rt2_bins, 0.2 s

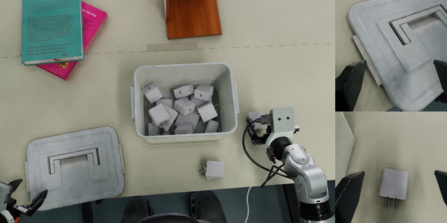R 292 -255 75, 80 9 -59, 9 -100 -3, 79. L 145 350 43, 67 -43 -61, -38 -90 22, 78. Camera 78 7 918, 28 -1 -96, -5 -100 0

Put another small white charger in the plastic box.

0 127 128 123 128 128 128 7 128 128 128 128 128 128 9
